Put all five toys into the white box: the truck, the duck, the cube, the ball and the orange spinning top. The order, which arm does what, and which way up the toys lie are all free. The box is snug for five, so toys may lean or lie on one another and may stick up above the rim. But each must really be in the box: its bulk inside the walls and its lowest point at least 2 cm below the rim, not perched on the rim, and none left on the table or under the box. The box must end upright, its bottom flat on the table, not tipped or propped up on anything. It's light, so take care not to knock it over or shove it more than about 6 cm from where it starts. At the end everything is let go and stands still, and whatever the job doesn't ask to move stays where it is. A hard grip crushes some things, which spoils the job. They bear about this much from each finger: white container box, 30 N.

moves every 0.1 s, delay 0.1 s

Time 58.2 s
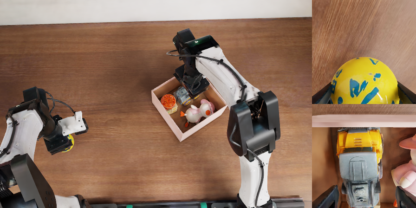C568 R527702343498600501554502416061 L424709302501600496544496410056

R542435477504507502500 L554436522508494500500
R560452470502511501513 L563443522507493499500
R570470465500513500513 L568450522505491498500
R570486464500512500520 L574459522505490497500
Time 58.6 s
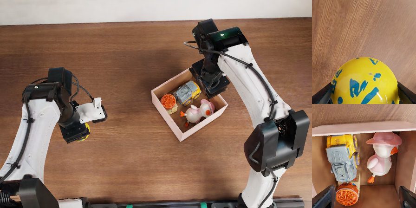C568 R540688336498600502546503411070 L442694307501600497541497409056

R566492466500510500514 L577467522504489497500
R558493469501507499517 L581478519502489496500
R552493473502505499511 L582484518502488496500
R540491478504502499508 L582491518502488496500
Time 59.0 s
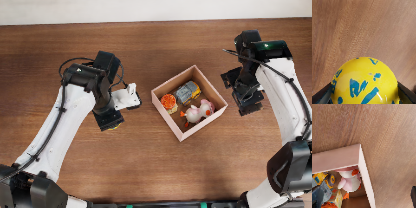C568 R561686324499600498532499405095 L468686313504600500542499409056

R532488483505500500500 L582494517501489497500
R521495489503498500500 L579496516501489497500
R516504492499498500500 L577496516501490497500
R510506494498497500500 L568496514502491497500
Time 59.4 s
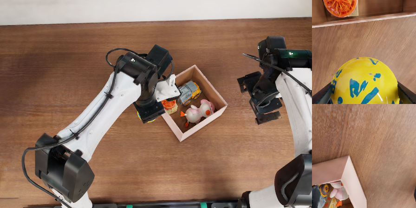C568 R570685320499600500529500404099 L496686318506600500545497411056

R507503496 L562496513502492497500
R505502497 L548487510503493497500
R505502497 L539479510505494496500
R505503497 L525491506503495498500
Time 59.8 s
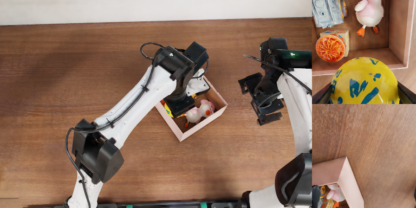C568 R571686319499600499530499405099 L515686322508600500549497413056

R505502497 L516509502500496501500
R504501498 L508514498498497502500
R502500499 L505509498499498502500
L504500498
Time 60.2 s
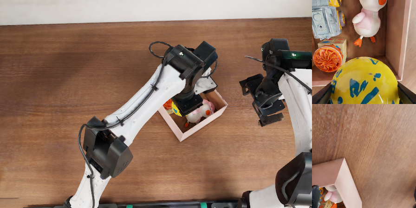C568 R572686318499600498531498405099 L519688322507600500551496414056

L504499498
L504499498
L503499498
L503499499
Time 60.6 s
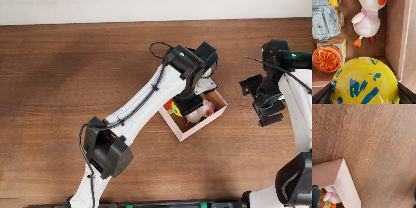C568 R572687318499600498531498405099 L519688322507600500551496414056

hold
hold
hold
hold
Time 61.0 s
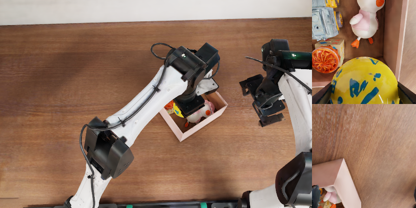C568 R572687318499600498531498405099 L520688322508600500552496415056

hold
hold
hold
hold
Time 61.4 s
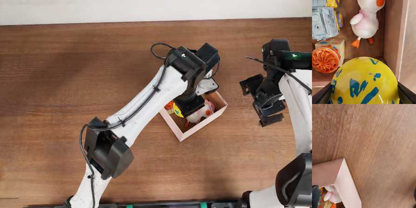C568 R572686318499600498531499405099 L520688322507600500552496415056

hold
L503509497499500499500
L505520494498499499500
L502535491495499500500
L498540490493498499500
L497537492492498498500
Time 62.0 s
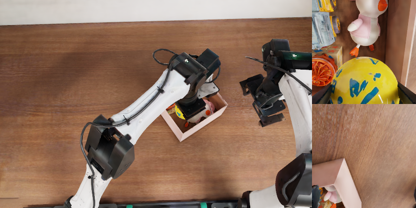C568 R572686318499600498531499405099 L522697322508600500552496415056

L496532492492497498500
L498525493493498498500
L496524494494498498500
L495518495494498499500
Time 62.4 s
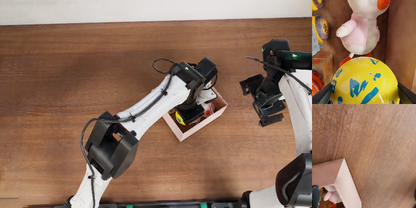C568 R572686318499600498531499405099 L523706321510599497552492415056

L493513495494498500500
L494508496495498500500
L494508496496498500500
L494508496496498500500
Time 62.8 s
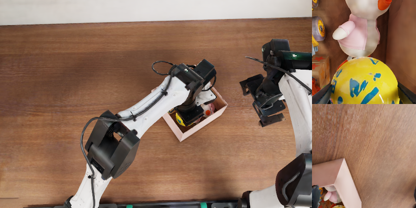C568 R572686318499600498531499405099 L523708320510599495553490415056

L495506497497499500500
L498502499
hold
hold
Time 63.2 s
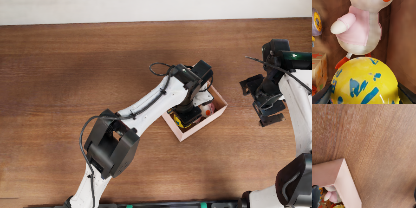C568 R572686318499600498531499405099 L522709320510599493554488417056

L500501500500500500522
L500500500500500500522
L500500500500500500512
hold
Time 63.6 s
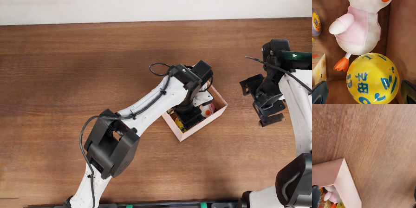C568 R572686318499600498531499405099 L522709319511599492554488417076

L500483503
L500466505501500499500
L494441511505499497500
L488424516508499495500
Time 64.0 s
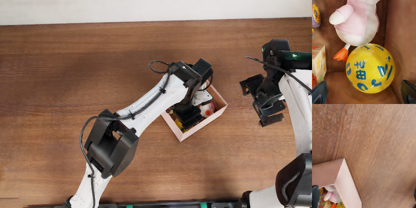C568 R572686318499600498531499405099 L520705319508599490555487417076

L464432517508496499500
L446442519508494501500
L433458521509493504513
L430470523511493505514
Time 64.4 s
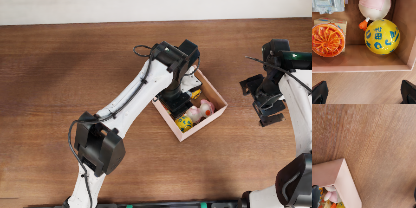C568 R572686318499600498531499405099 L508690323507599490562488422080

L434480517510495506515
L439486513509497506508
L453483509508500504506
L464479505508502503500
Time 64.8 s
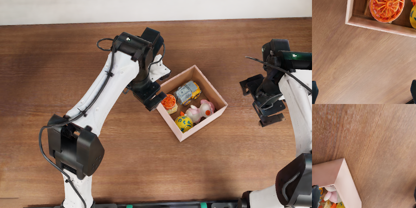C568 R572686318499600498531499405099 L486687329503600495570495429098

L477488504505504503500
L484499503502504503500
L490501502501503503500
L493498502502503503500
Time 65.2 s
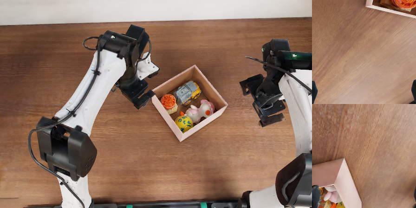C568 R572686318499600498531499405099 L479687331501600497571496429099

L496497502502503502500
L496497501502503502500
L497497501502502502500
L497497501502502502500
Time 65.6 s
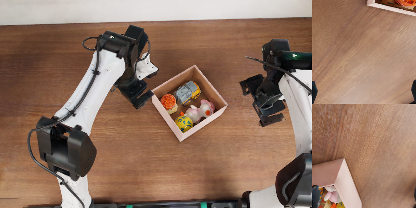C568 R572686318499600498531499405099 L479687331501600497570497429099

L497496501
L498496501
L499496500
L500497500
